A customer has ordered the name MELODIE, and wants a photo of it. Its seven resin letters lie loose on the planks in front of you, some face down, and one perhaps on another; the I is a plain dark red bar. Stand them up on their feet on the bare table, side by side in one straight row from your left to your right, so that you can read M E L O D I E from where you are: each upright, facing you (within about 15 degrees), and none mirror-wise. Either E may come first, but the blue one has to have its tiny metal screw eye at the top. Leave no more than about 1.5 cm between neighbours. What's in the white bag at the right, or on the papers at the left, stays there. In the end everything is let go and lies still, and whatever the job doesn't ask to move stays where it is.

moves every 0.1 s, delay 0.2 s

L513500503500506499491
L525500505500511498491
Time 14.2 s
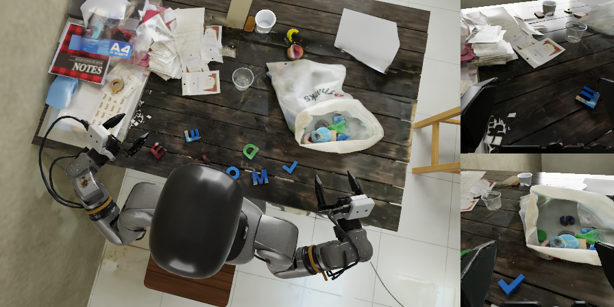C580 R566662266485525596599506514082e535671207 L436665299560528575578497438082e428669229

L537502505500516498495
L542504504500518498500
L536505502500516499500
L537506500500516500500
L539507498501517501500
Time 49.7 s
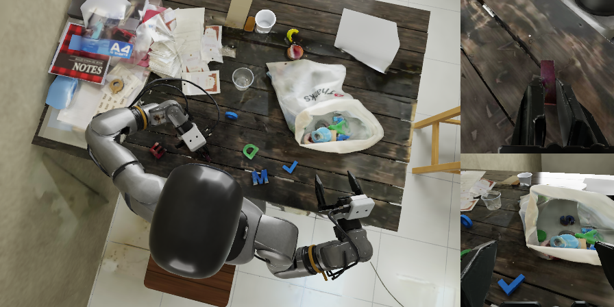C580 R566662266485525596599507514082e535671207 L482695281547565440420503440010e428641288

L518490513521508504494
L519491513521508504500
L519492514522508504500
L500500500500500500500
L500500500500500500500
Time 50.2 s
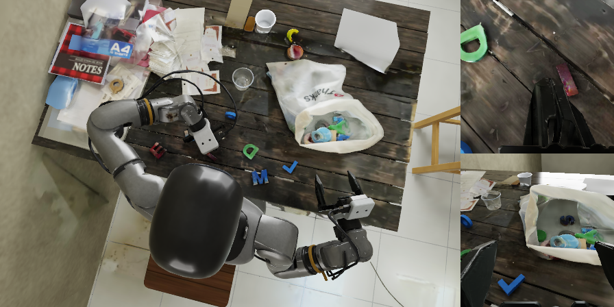C580 R566662266485525596599507514082e535671207 L490690286536583458412514454000e432635291

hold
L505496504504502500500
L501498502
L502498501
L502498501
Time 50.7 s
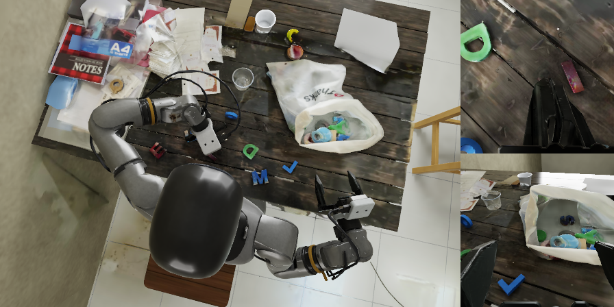C580 R566662266485525596599507514082e535671207 L490690286536583457412514454000e433635292

L499501497494494498500e495503496
L492506488479480494500e483511488
L486508485468466490500e473515478
L488506491471467491500e476511479
L496500498485481493500e488505489
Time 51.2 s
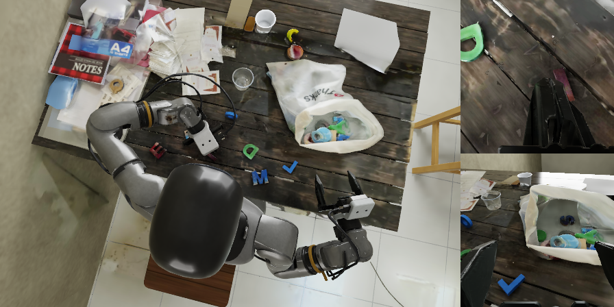C580 R566662266485525596599507514082e535671207 L486693282548572449424505435000e430637289

L502497502495493496500
L501497502
L501498501
hold
L500501501500499500540
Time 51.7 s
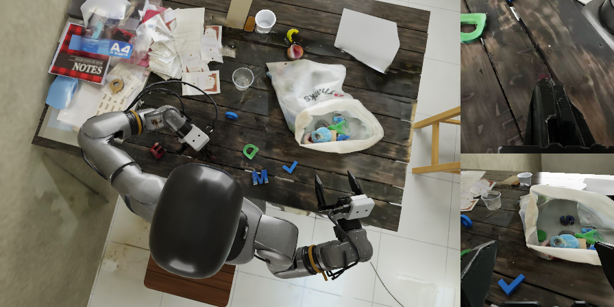C580 R566662266485525596599507514082e535671207 L485693281560562449436499423000e425640285

L500504501500499500540
L500506501500499500533
L501505500500500500512
L500505501
L500505500
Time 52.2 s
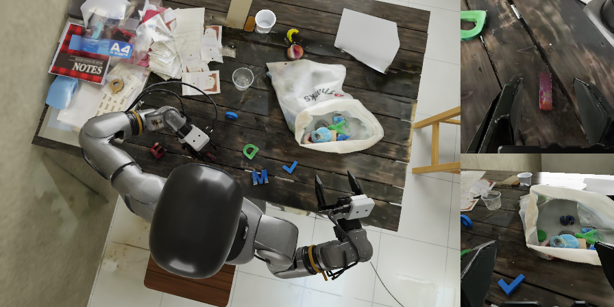C580 R566662266485525596599507514082e535671207 L485695281560562449436499423042e425640285

L500504500
hold
hold
hold
L500504500
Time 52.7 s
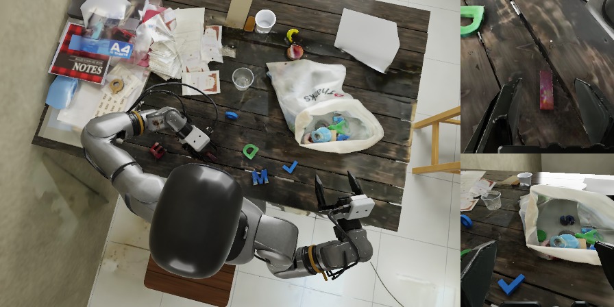C580 R566662266485525596599507514082e535671207 L485696281560562449436499423042e426641286

L501507500
L501508501
L500505501
L499504501
L500505500
L500507500
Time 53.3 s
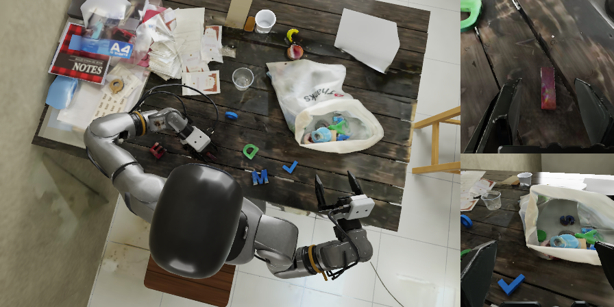C580 R566662266485525596599507514082e535671207 L486698281560562449436499423042e427643286

L500507500
L499504501
L500502501
hold
hold
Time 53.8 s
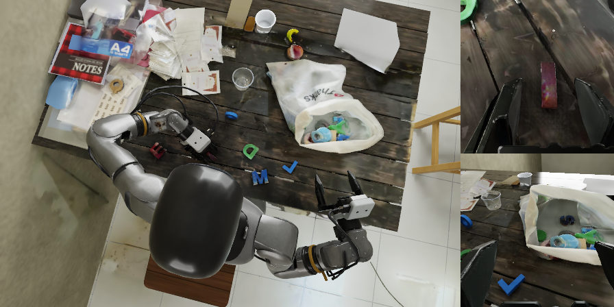C580 R566662266485525596599507514082e535671207 L486701281560562449436499423042e427644286

hold
hold
L499501500500500500460
L499500500500500500460
L499500499500500500472
L499500499500500501491
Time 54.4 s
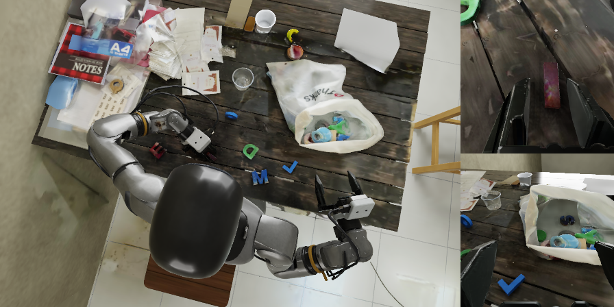C580 R566662266485525596599507514082e535671207 L486701281561562450436500423010e427644286

L499500499500500501491
L499500499500500501491
hold
hold
hold
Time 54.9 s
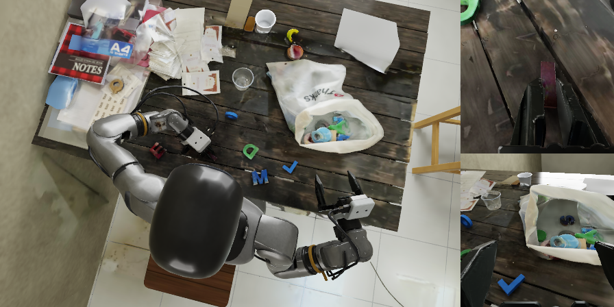C580 R566662266485525596599507514082e535671207 L486701281561562450437500423010e427644286

hold
L499489500
L499478500
L504477502504503500491
L511482504508506501491
L515487507514509503491
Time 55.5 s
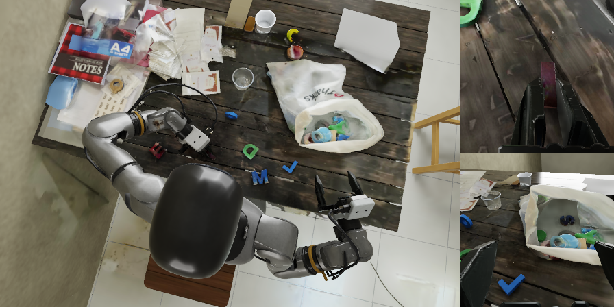C580 R566662266485525596599507514082e535671207 L485697282559564451436500423010e426641286

L516489509517510504491
L516490510519510505491
L516491511519510505491
L516492512519510505491
L516493512519510505491
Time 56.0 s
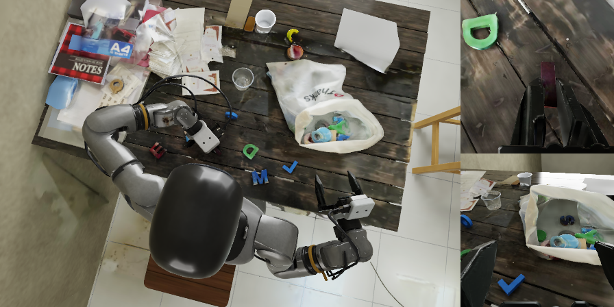C580 R566662266485525596599507514082e535671207 L491691286547579460425512435010e430636290

L516493513520510505491
L516494513520510505491
L516494513520510505491
L516495513520510505491
L515496514520510505491
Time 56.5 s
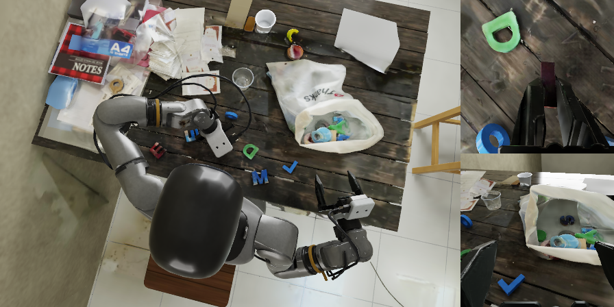C580 R566662266485525596599507514082e535671207 L497689290537590475416521451010e438632294

L515497514520510505491
L516497515520510505491
L516497515521510505491
L516498516521510505491
L516498517521510505491
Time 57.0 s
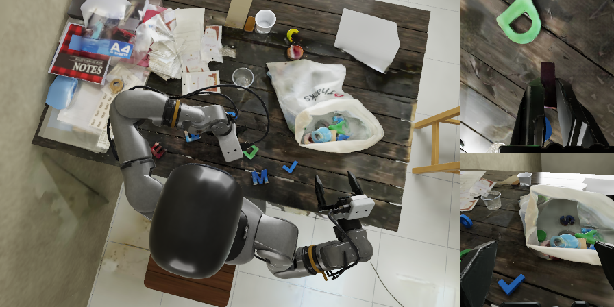C580 R566662266485525596599507514082e535671207 L504688294527596497407525472010e449629298

L516499516520510505491
L516499517521509505491
L516500517521509504491
L517500518521510504491
L517500519521510504491
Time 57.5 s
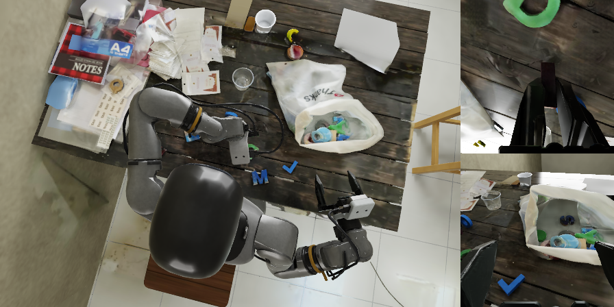C580 R566662266485525596599507514082e535671207 L511689299520595523402521498010e462626298

L518500518521510505491
L517501518522509505491
L517502518521509504491
L512500515515506502491
L510499514513505502491
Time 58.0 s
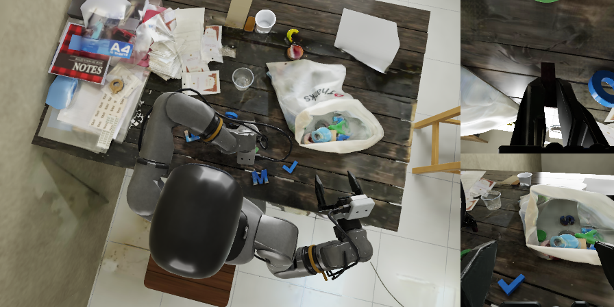C580 R566662266485525596599507514082e535671207 L518691304518587546402511518010e474626295

L509499512511505501491
L510500510511505501491
L506501509507502500491
L505502506504501500491
L503504504
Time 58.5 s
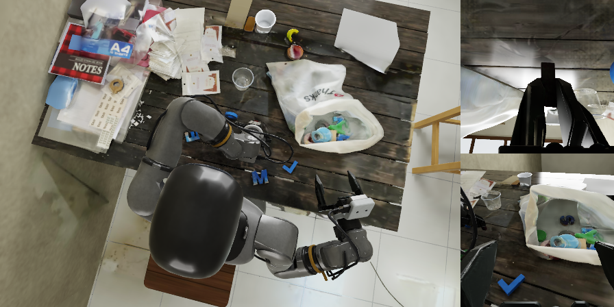C580 R566662266485525596599507514082e535671207 L521693307519580556404504526010e479627293

L503504503
L503505503
L503503503
L504501503
L503498503
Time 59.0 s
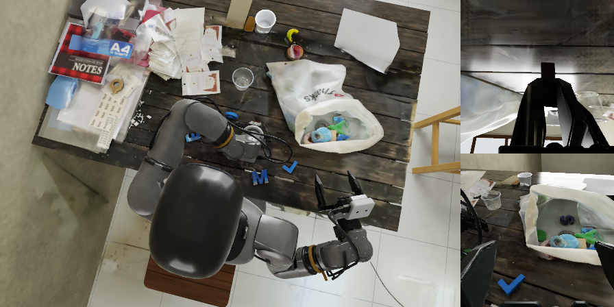C580 R566662266485525596599507514082e535671207 L521695307518580557403504526010e480629293

L503498503
L503498502
L503498502
L503498502
L503498502
L503498502
L502498502
L502499501
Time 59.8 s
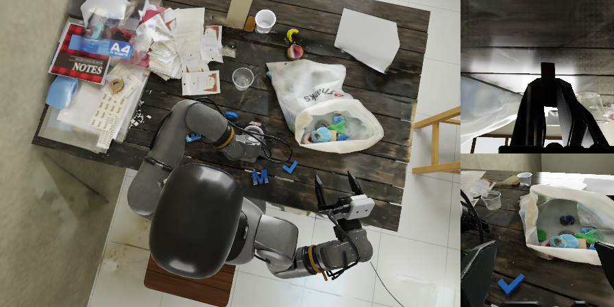C580 R566662266485525596599507514082e535671207 L521695308519580557404504526010e480630293

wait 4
L500502501
L500504501501500501491
L500506501
L500507501501500502491
L499505502
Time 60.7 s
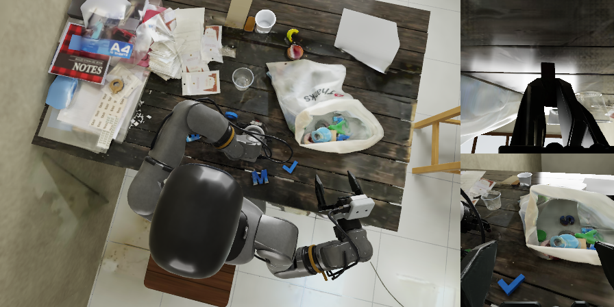C580 R566662266485525596599507514082e535671207 L522696308519579558404504527010e481630292

L499502501
hold
hold
L499501500500500500526
L499500500500500500526
L499501500500500500520
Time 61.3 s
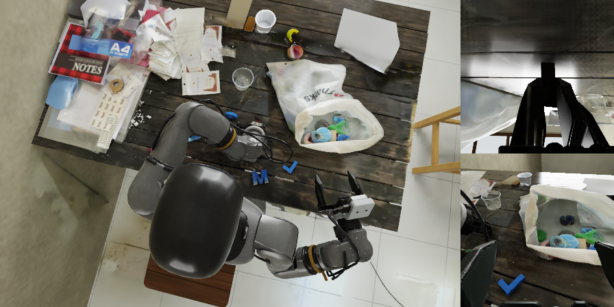C580 R566662266485525596599507514082e535671207 L522697308518579559404503526015e482631292

hold
hold
hold
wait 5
L500490500500500500540
L500481500500500500540
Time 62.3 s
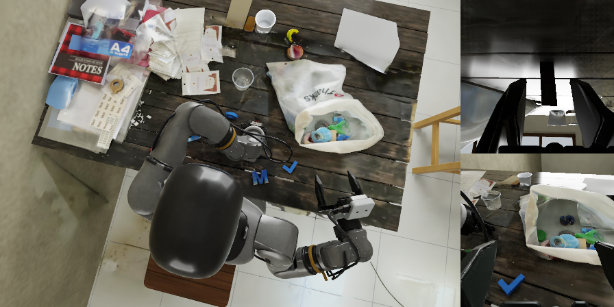C580 R566662266485525596599507514082e535671207 L521697308518579559404503526035e481630292

L501474499499500500526
L500475497498500501506
L499482492495502503500
L499489487492505504500
L498496482488508506500
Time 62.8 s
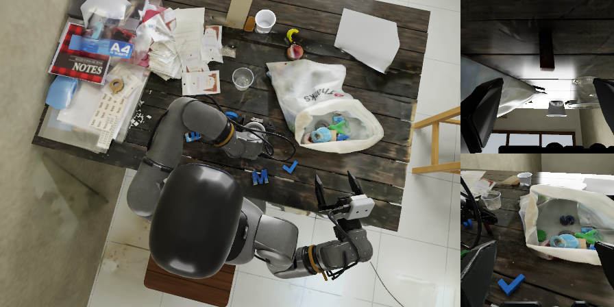C580 R566662266485525596599506514082e535671207 L521689309518579559404502527074e479625293

L498498480485509507500
L497499478484510508500
L498500478484510508500
L498502478484510508500
L498504478484510508500
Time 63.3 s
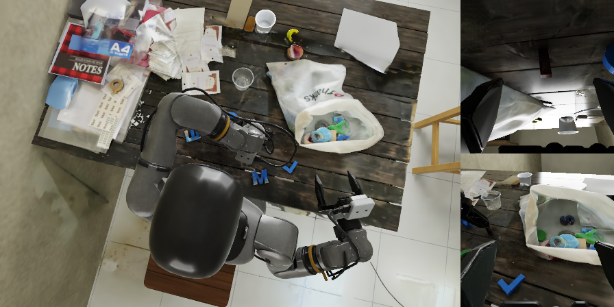C580 R566662266485525596599506514082e535671207 L519688301515591540408498539074e476621294

L498505479484510507500
L497508478483510507500
L498509480485509507500
L499508482487508506500
L500506485489506505500
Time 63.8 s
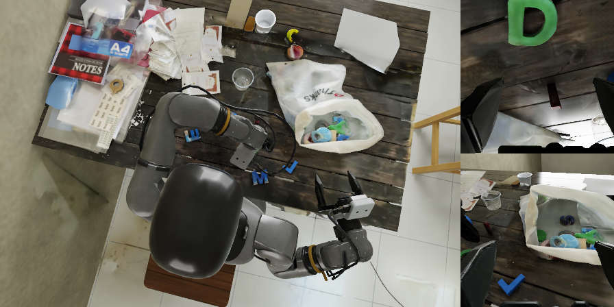C580 R566662266485525596599506514082e535671207 L517691293507598517415497553074e476622294

L500504489492504503500
L500503491493503502500
L500503492494503501500
L501504492494502502500
L501504493495502502500
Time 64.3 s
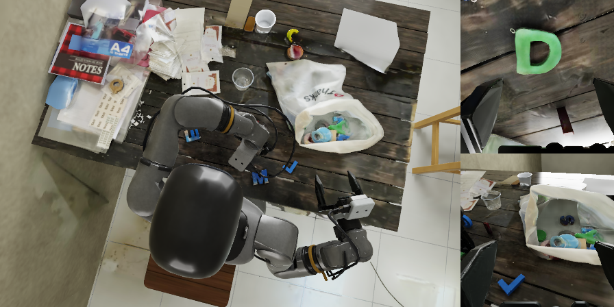C580 R566662266485525596599506514082e535671207 L516694290503600507419498558074e477624294

L501504493495502502500
L500503494496502502500
L500502495497501501500
L500500497
L501499498
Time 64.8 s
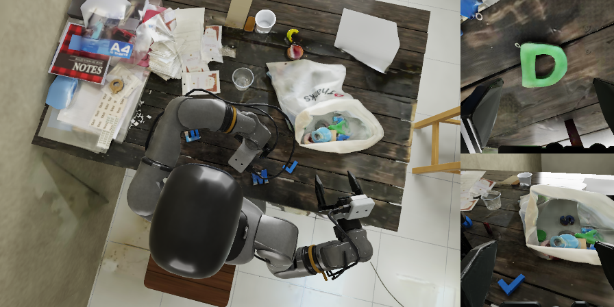C580 R566662266485525596599506514082e535671207 L516696287500600501421499562074e478626293

L501499498
L501499498
L501499498
L501499498
L501499498
L501499498
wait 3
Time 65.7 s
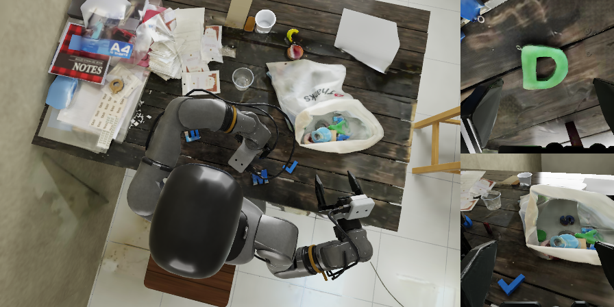C580 R566662266485525596599506514082e535671207 L516696287500600500421499561074e479627293

L500504498
L500507498
L500510498
L499507500
L499506501
L499506502
L499507502
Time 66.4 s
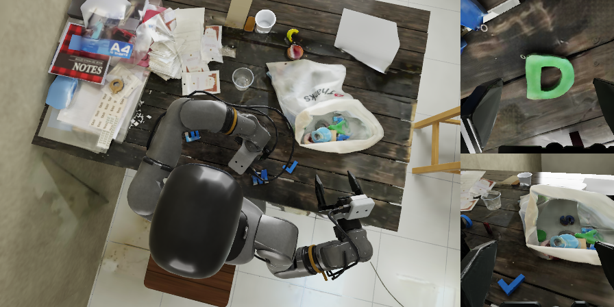C580 R566662266485525596599506514082e535671207 L516698286500600499421501561074e479628293

L500508502
L500507502
L500505501
L500502502
hold
